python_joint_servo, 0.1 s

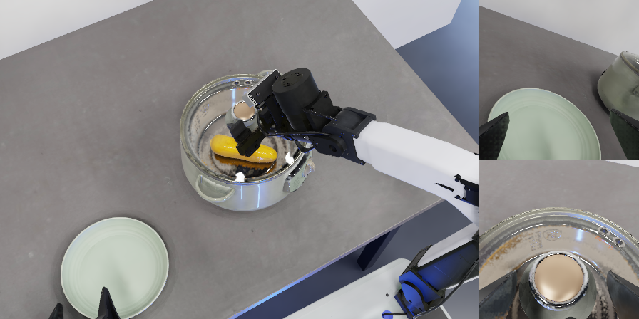R joints 21 80 56 -11 1 0, 393 -155 181, 74 27 -62, 34 -94 0, 76. L joints -10 0 1 -12 12 -24, 221 223 134, 90 -38 -23, -25 -86 45, 88. Camera -77 96 995, 42 -21 -88, -45 -89 0
right.servo_j([0.373, 1.393, 0.971, -0.197, 0.016, 0.003])
right.gripper.move(0.076)
left.servo_j([-0.177, 0.000, 0.011, -0.208, 0.217, -0.417])
left.gripper.move(0.088)

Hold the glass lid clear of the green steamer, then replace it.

right.servo_j([0.373, 1.394, 0.970, -0.183, 0.005, 0.003])
right.gripper.move(0.033)
